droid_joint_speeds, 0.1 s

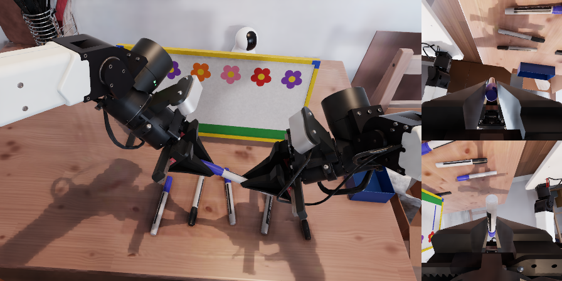R joints 17 89 59 -35 -54 -50, 269 -70 176, -1 86 -51, -98 8 16, 12. L joints -31 103 87 -56 45 54, 278 -1 193, -18 -73 -66, 98 -9 -17, 15. Camera 2 -11 586, 65 1 -76, 5 -100 3

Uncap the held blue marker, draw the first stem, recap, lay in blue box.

[0.00, 0.01, -0.02, -0.06, 0.05, 0.01, 1.00, 0.06, 0.00, 0.02, -0.03, -0.08, 0.01, 0.66]
